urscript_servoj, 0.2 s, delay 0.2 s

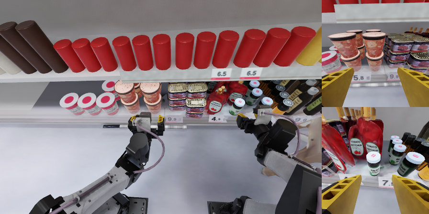R joints -27 86 29 34 -28 -12, 383 -334 105, 94 6 -33, 6 -100 1, 61. L joints -30 68 19 40 -29 -5, 336 126 164, 99 -2 -13, -2 -100 0, 93. Camera 26 9 700, 56 10 -82, 5 -100 -8
servoj([-0.4650, 1.4941, 0.5047, 0.5931, -0.4860, -0.2114]) # right
rq_move(88) # right
servoj([-0.5284, 1.1797, 0.3256, 0.6948, -0.4999, -0.0806]) # left
rq_move(3) # left

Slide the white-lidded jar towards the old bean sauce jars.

servoj([-0.4513, 1.5048, 0.4980, 0.5823, -0.4972, -0.2089]) # right
rq_move(87) # right
servoj([-0.5416, 1.1677, 0.3026, 0.6789, -0.5305, -0.0869]) # left
rq_move(0) # left
